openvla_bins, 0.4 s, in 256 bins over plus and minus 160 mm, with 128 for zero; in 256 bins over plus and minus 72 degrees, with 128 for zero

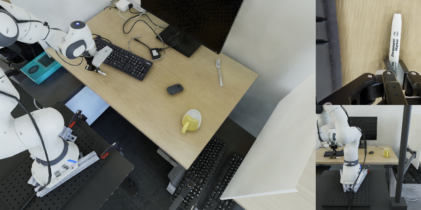R -373 -216 1242, -1 46 89, -50 77 -40, 11. Camera 1022, 0 -46 -89

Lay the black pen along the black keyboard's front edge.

128 128 128 128 128 128 0
